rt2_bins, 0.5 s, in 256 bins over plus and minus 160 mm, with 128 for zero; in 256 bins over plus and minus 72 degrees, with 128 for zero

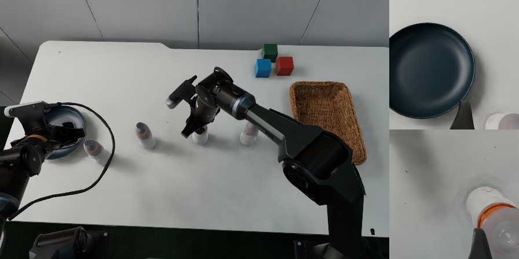R 349 15 132, 10 14 -98, 79 -61 -1, 43. L 271 374 218, 63 15 -76, 24 -97 0, 61. Camera -4 1 858, 41 4 -91, 4 -100 -2

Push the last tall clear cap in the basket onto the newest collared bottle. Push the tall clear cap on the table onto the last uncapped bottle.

0 128 127 111 129 127 128 176 128 128 128 128 128 128 94
